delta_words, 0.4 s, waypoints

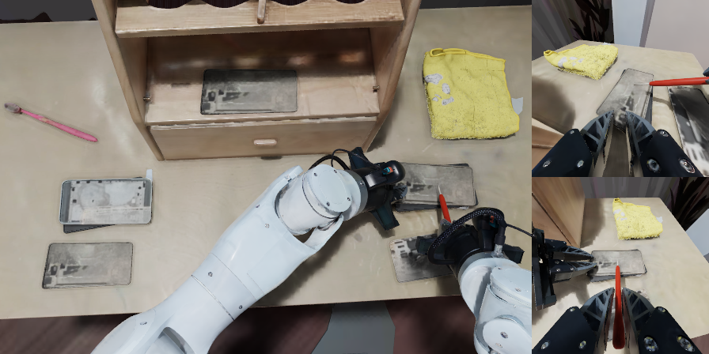R 316 742 146, 6 79 60, 100 -1 -9, 11. L 256 801 236, 73 61 29, 37 0 -93, 19. Camera 835, 1 96 30, 100 -2 0

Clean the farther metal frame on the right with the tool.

R right 3 down 7 tipnear 1 ccw 2 close 11 L down 10 cw 1 close 1
